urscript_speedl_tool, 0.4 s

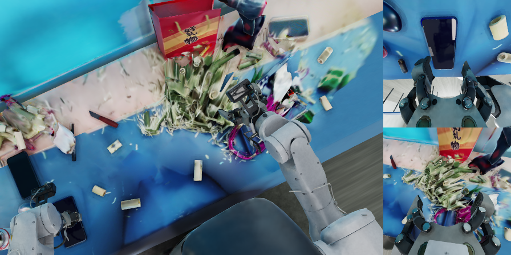R 132 1086 342, -47 59 65, 80 -1 59, 121. L -388 1217 -23, 1 100 0, 93 -1 37, 68. Camera 1276, 0 97 23, 100 0 0

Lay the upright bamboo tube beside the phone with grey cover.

speedl(in_tool([0.000, 0.000, 0.000, 0.00, 0.00, 0.00]), a=5) # right
rq_move(0) # right
speedl(in_tool([-0.013, 0.144, 0.010, 0.01, 0.00, 0.15]), a=5) # left
rq_move(68) # left
